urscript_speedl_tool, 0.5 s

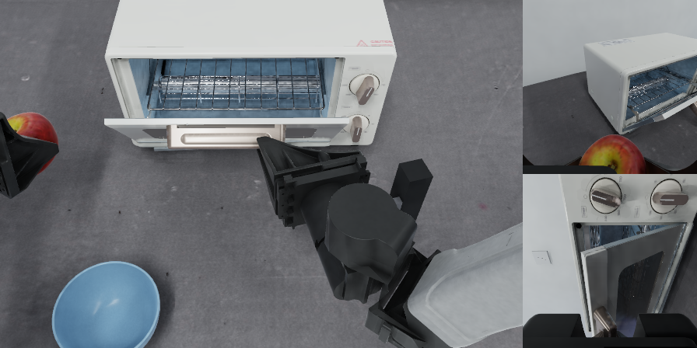R 3 445 364, -25 6 97, 2 100 -6, 12. L -276 442 375, 49 25 83, 86 -1 -50, 65. Camera 594, 0 81 59, 100 0 0

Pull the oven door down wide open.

speedl(in_tool([-0.002, -0.002, -0.007, 0.02, 0.00, 0.01]), a=5) # right
rq_move(72) # right
speedl(in_tool([0.000, 0.000, 0.000, 0.00, 0.00, 0.00]), a=5) # left
rq_move(65) # left
